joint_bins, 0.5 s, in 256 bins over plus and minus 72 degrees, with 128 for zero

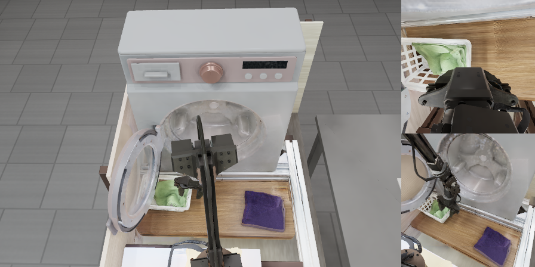R joints 9 19 43 29 28 -13, 243 73 72, 0 21 -98, -7 -98 -20, 39. Camera -201 -1 927, 60 5 -80, 3 -100 -4

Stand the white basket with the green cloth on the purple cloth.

128 134 126 133 127 123 0
